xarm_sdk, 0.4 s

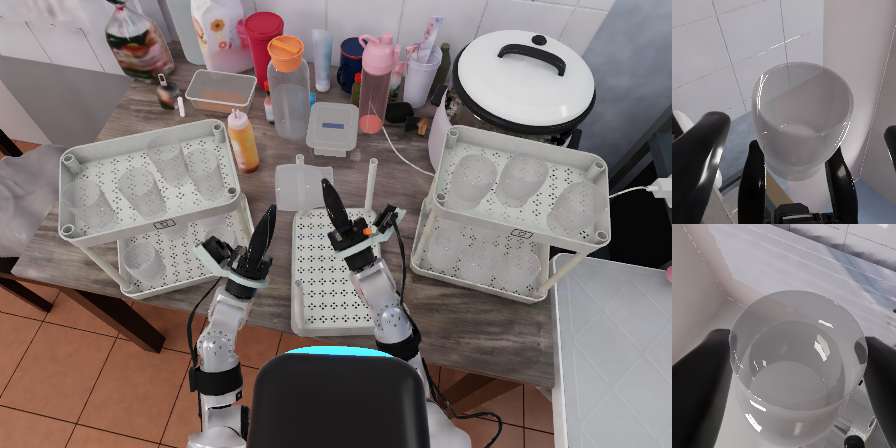R 379 12 365, 75 45 49, 54 2 -84, 59. L 343 101 337, 72 -36 59, -64 -2 77, 77. Camera -4 6 907, 51 -1 -86, 1 -100 2
right.set_servo_cartesian([379.0, 12.0, 364.6, -60.0, -13.3, -66.4])
right.set_gripper_position(638)
left.set_servo_cartesian([343.5, 100.8, 337.2, 52.2, -14.1, 74.3])
left.set_gripper_position(840)

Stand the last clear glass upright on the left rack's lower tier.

right.set_servo_cartesian([379.0, 12.0, 364.7, -60.0, -13.4, -66.5])
right.set_gripper_position(479)
left.set_servo_cartesian([366.6, 84.7, 354.6, 52.7, -15.1, 73.0])
left.set_gripper_position(850)
